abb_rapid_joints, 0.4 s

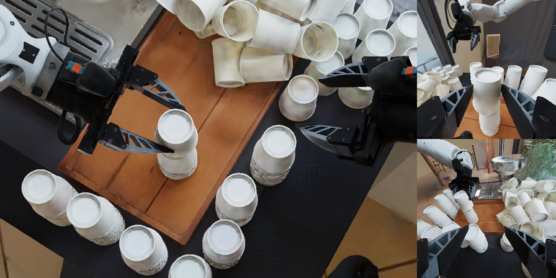R joints -29 -31 17 -98 57 24 42, 429 -60 188, 12 81 -57, 96 -25 -15, 70. L joints 21 -33 8 -75 -62 -26 -71, 374 124 152, -18 -93 -33, -98 21 -4, 49. Camera 143 28 959, 27 5 -96, 19 -98 0
T_ROB_R: MoveAbsJ [-28.8,-30.6,16.6,-98.1,57.0,24.3,42.2], vmax, fine, tool0;
T_ROB_R: g_MoveTo 69.8;
T_ROB_L: MoveAbsJ [21.2,-32.6,8.0,-74.7,-62.2,-26.2,-71.2], vmax, fine, tool0;
T_ROB_L: g_MoveTo 49.4;

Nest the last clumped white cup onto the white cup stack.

T_ROB_R: g_MoveTo 70.8;
T_ROB_L: MoveAbsJ [22.7,-31.7,8.3,-75.2,-64.2,-25.8,-70.8], vmax, fine, tool0;
T_ROB_L: g_MoveTo 46.5;
